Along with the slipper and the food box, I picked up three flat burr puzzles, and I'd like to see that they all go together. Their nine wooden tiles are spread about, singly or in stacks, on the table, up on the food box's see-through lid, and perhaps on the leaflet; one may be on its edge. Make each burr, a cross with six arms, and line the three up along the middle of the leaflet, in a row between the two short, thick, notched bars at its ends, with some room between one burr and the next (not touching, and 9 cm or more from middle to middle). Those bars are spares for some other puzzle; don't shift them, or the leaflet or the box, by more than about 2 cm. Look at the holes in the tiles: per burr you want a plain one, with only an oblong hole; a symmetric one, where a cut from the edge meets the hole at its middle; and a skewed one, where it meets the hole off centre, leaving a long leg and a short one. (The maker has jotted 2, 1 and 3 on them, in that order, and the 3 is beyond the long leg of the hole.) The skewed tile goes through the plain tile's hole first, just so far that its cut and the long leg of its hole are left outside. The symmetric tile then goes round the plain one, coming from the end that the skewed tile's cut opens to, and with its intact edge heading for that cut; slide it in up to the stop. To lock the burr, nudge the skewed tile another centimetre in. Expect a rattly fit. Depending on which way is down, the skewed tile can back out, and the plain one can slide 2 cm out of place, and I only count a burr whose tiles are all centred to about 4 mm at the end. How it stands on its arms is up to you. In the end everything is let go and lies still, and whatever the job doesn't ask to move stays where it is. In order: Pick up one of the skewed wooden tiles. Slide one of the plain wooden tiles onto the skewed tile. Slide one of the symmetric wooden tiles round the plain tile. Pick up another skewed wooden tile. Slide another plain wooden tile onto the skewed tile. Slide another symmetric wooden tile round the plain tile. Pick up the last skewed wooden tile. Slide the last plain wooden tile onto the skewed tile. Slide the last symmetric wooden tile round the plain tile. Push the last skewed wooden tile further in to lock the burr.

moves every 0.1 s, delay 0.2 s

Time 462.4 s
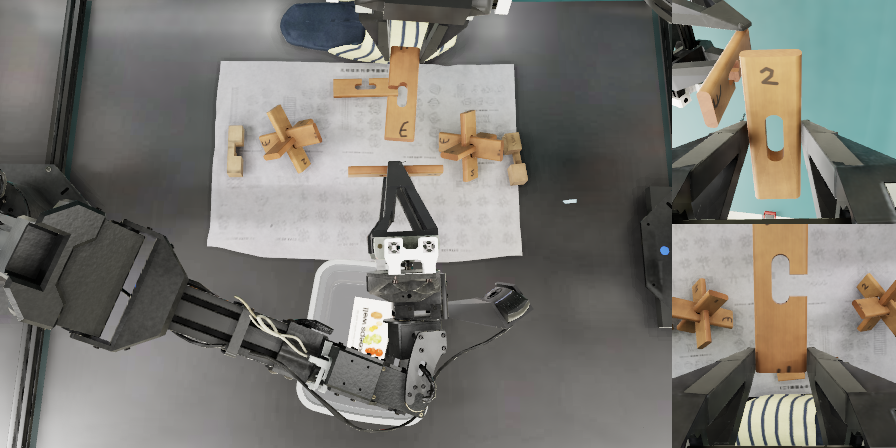C577 R515630318498593463400502509027 L514642296497482598498598518027

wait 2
L501496500505498500490
L502490500510496500490
L503486502513495500490
L503484503513494499490
L503483504513494498490
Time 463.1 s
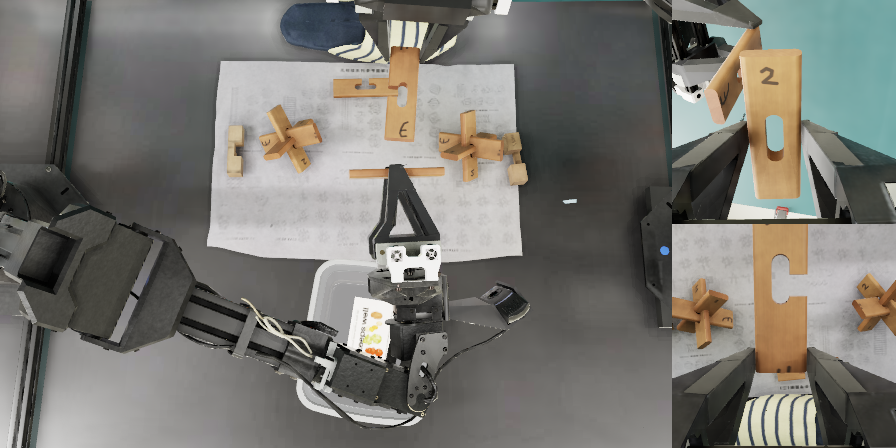C577 R515630318498593463400502509027 L514641295496474596496597526027

L503483503513494498490
L502485503508496499490
L501488504503498499490
L500490505
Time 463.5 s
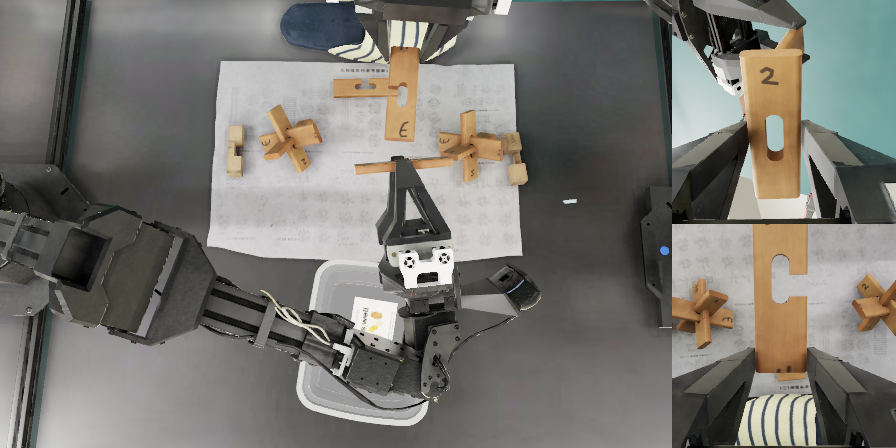C577 R515630318498593463400502509027 L515635296489458590495591542027

L499490505
L499489507
L499489507
L498488508
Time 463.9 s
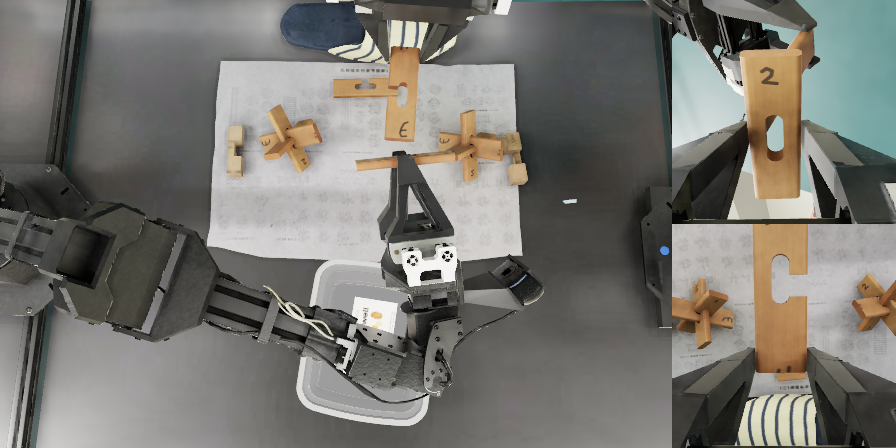C577 R515630318498593463400502509027 L515635296489457590494590543027

L498488507
L497486507
L497485507
L497485506
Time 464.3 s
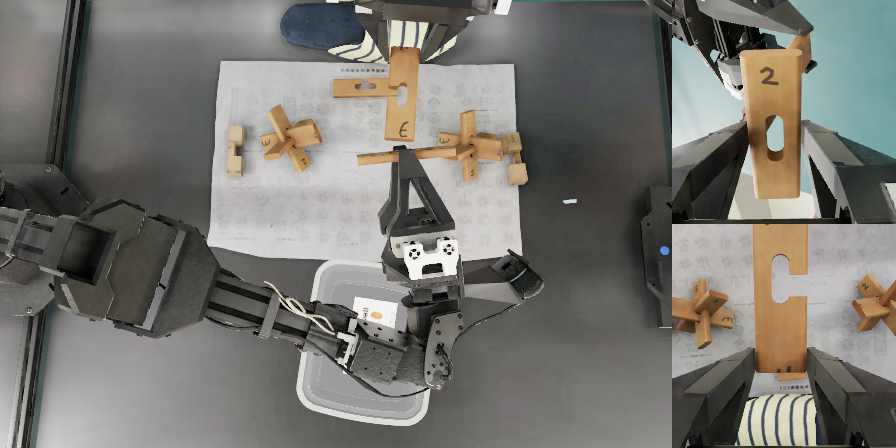C577 R515630318498593463400502509027 L516635298490457589493590543027

L497485505
L497485503
L498485502
L497485502497500497490
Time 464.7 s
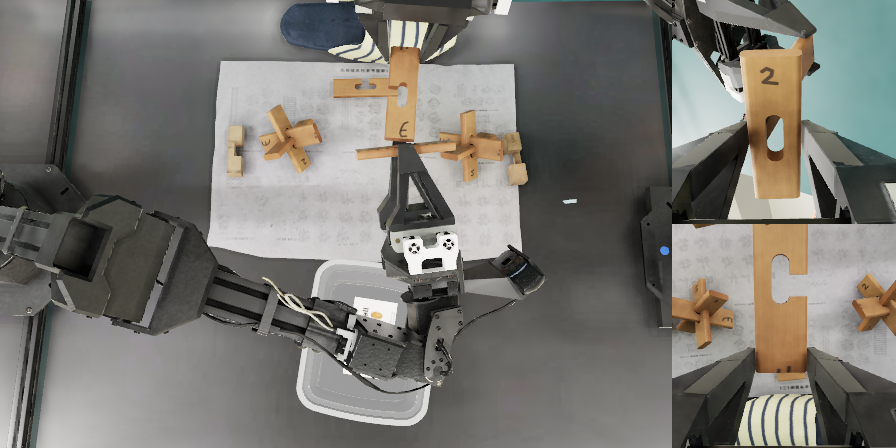C577 R515630318498593463400502509027 L515634299489457589493590543027

L497486502495499497490
L496485501491500497490
L496486500489500496490
L497485500491500496490
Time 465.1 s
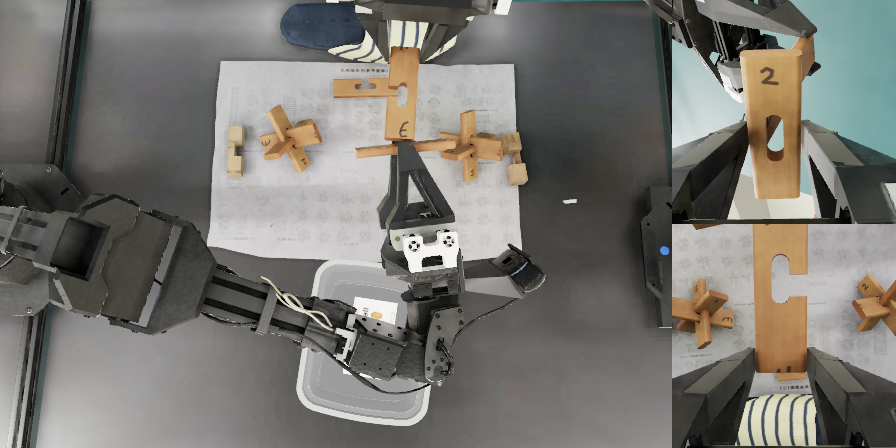C577 R515630318498593463400502509027 L515634299489459590493591541027

L498485500495500496490
L498486500497500497490
L498487500497500497490
L498486500498500497490
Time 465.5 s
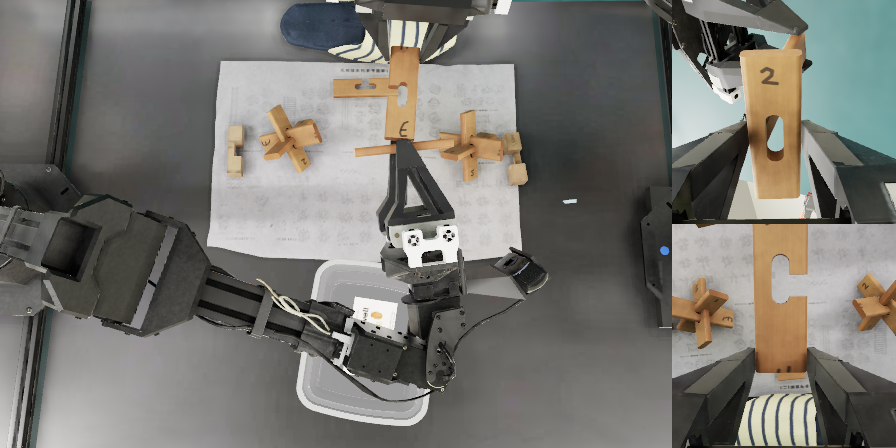C577 R515630318498593463400502509027 L515634299489465593494594535027

L498486500498500497490
L498488501499500497490
L499492501
L500497501
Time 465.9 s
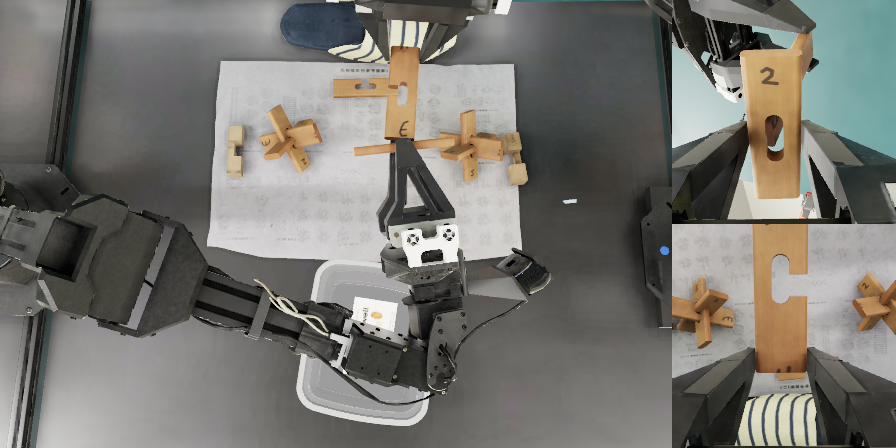C577 R515630318498593463400502509027 L515631299488467593496594533027

hold
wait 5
L498500502497500500490
L496501502494500500490
L495501504489501499490
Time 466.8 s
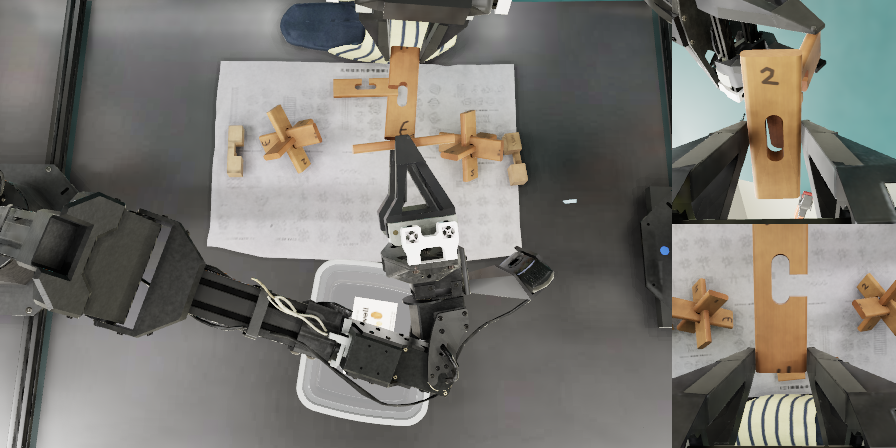C577 R515630318498593463400502509027 L515630299488468594496595532027

L494502504486502498490
L494502505485503499490
L495504504486505499490
L496504505487506500490
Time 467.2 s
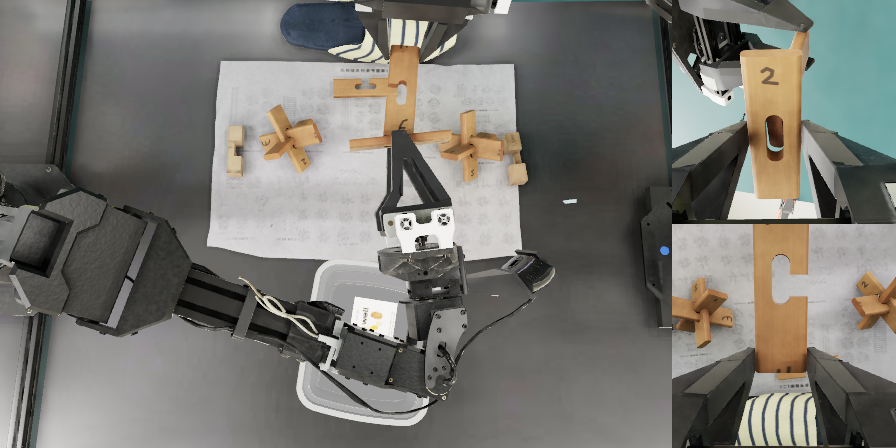C577 R515630318498593463401501510027 L514630299490482598499598518027

L497505505488507500490
L498505506490507501490
L498505506492507501490
L500505506496507501490
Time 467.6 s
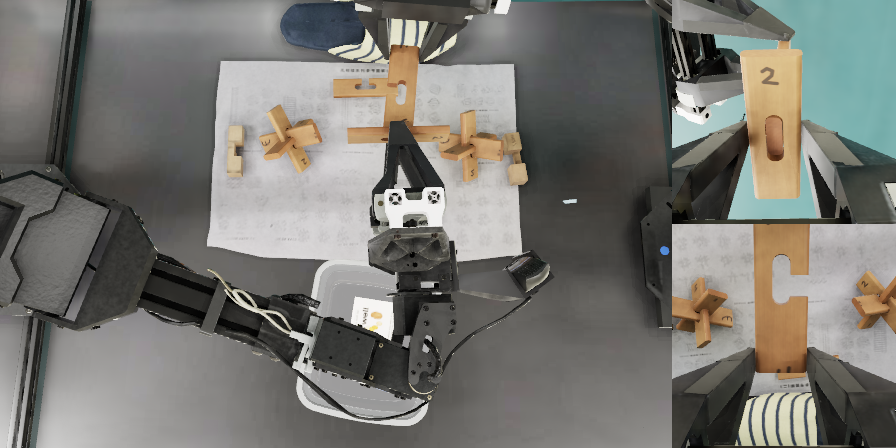C577 R515630318498593463401502510027 L514630301498495600501600505027

L501505507498507501490
L501505507500504501490
L502505506
L501505503
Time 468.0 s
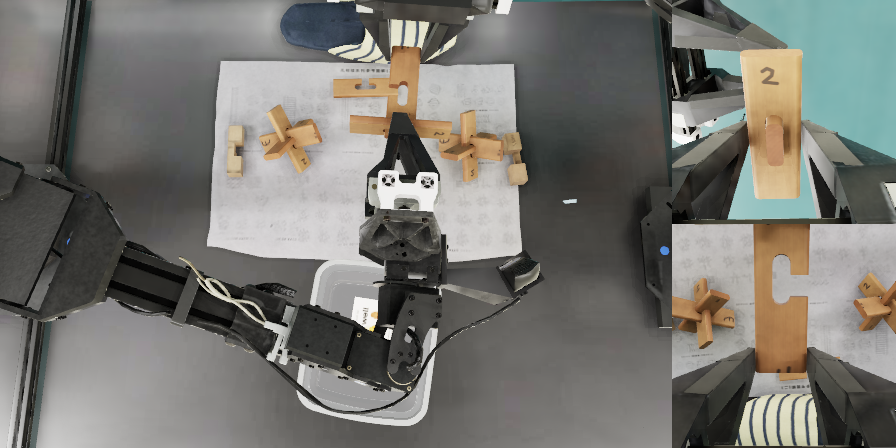C577 R515630318498593463400502509027 L515630303507501600501600499027

L500505501
L500506500
L500506499
L500506499
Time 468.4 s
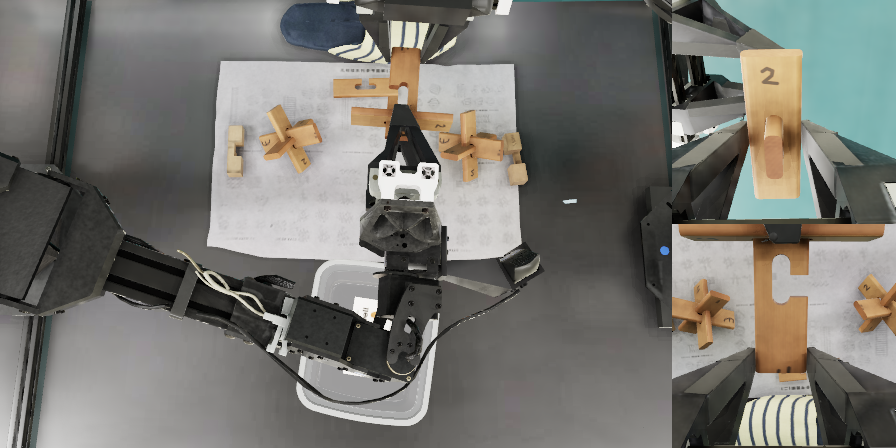C577 R515630318498593463400502509027 L515630304508501600501600499027

L500505499
L500505499
L500505499
L500504499
L500504499
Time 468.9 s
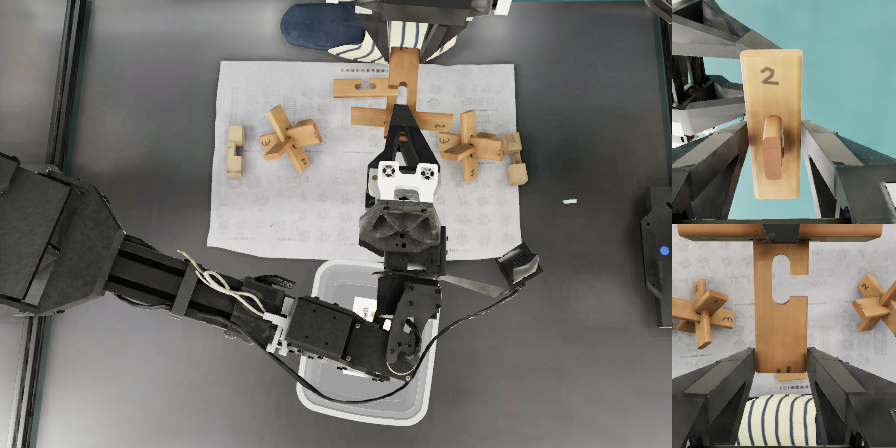C577 R515630318498593463400502509027 L515631304508500600501600500027

L500503499
L500502499
L501503498
L501503498
L500502499
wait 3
R499499497499499500490 L501500500
R498499494499498500490 L500500502501500500490
R498499494 L500500506501499500490
R498498494 L499500510
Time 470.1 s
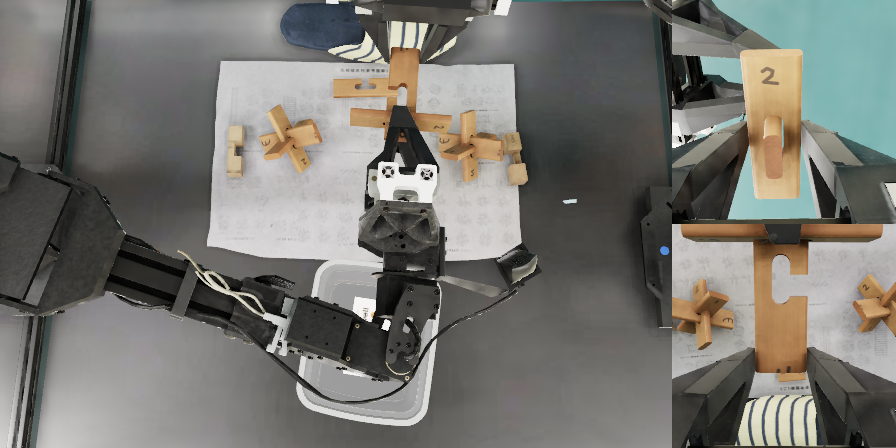C577 R515630318499593463400502509027 L515631304508500600501600500027

R497499495 L499500512501498501490
R497499495501498501490 L498500514501497501490
R497498492 L498499514500497500490
R497499491501497501490 L498499514500497500490
